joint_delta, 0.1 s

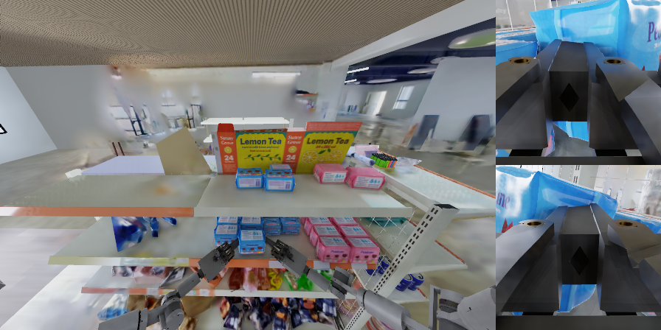R joints -84 74 62 -63 -3 -45 14, 595 -88 78, 59 79 13, 77 -61 18, 0. L joints 80 90 -47 -62 -29 -33 19, 589 73 74, 69 -73 5, -72 -69 -8, 0. Torso joints 138. Base. Camera 96 -1 779, 90 2 -44, 1 -100 -1

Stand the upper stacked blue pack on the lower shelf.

R506506501521495486500500 L495501505514500489494500 B500500500
